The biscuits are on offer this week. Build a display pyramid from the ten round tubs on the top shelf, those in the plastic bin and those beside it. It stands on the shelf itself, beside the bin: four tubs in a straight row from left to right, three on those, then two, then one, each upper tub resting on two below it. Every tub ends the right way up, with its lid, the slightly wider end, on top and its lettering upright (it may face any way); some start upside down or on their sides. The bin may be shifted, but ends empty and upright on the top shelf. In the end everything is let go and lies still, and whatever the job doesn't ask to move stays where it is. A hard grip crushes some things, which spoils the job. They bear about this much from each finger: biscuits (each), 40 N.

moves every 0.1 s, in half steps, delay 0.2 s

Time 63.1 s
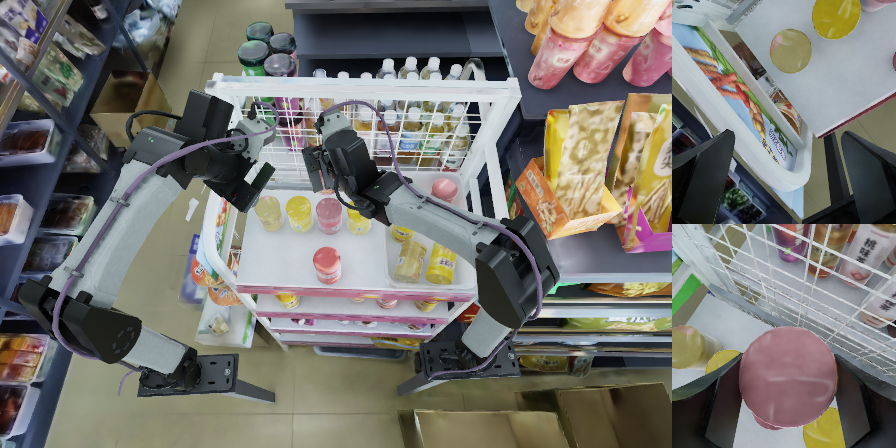C562 R486677380460546579589500545068 L443665355525586544576511436086

R436478489493490496490 L444474464503474495500
R438490482490490494490 L445474462503474495500
R437500478487488491490 L447474460501474494500
R424504475485486491490 L442474457500472492500
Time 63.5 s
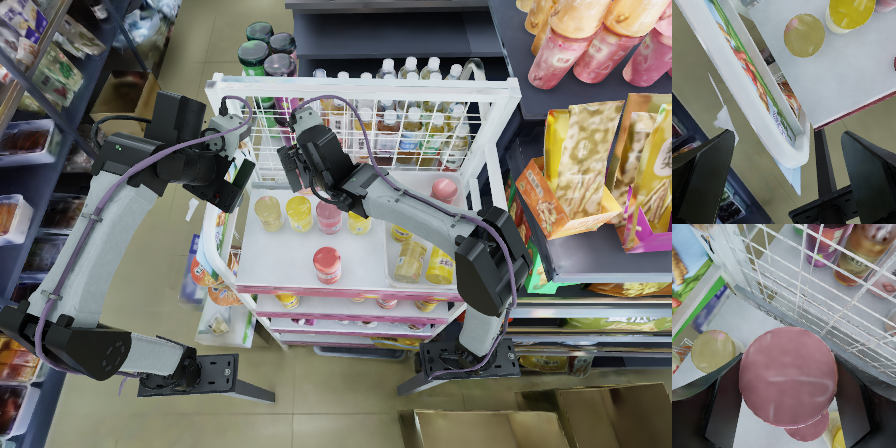C562 R474676379456549575586499551068 L436661351523584549584509446086

R436504475488488493490 L451478461500476492500
R456514474490490494490 L462480462500482490500
R473516476491494498490 L469482466500484490500
R474514480494494499490 L471484468500486490500
